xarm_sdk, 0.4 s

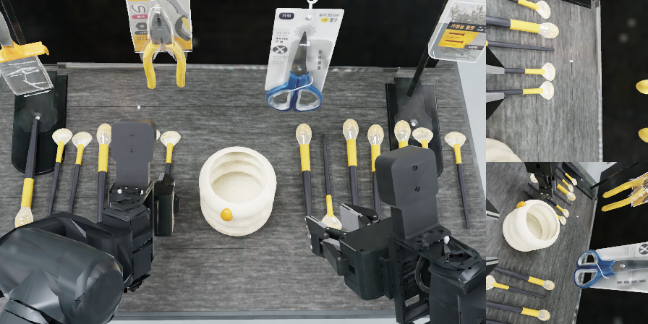R 440 -83 188, 61 42 -67, 44 -88 -15, 38. L 545 147 56, 70 0 -71, 0 -100 0, 20. Camera 153 29 875, 47 -1 -88, 3 -100 3
right.set_servo_cartesian([440.2, -83.2, 188.3, -167.2, -46.7, 17.1])
right.set_gripper_position(300)
left.set_servo_cartesian([545.1, 146.9, 56.3, 180.0, -44.7, 0.2])
left.set_gripper_position(163)

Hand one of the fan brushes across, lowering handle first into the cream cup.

right.set_servo_cartesian([440.3, -83.1, 188.3, -167.2, -46.8, 17.0])
right.set_gripper_position(293)
left.set_servo_cartesian([567.2, 136.3, 43.3, 179.8, -44.6, 0.1])
left.set_gripper_position(156)
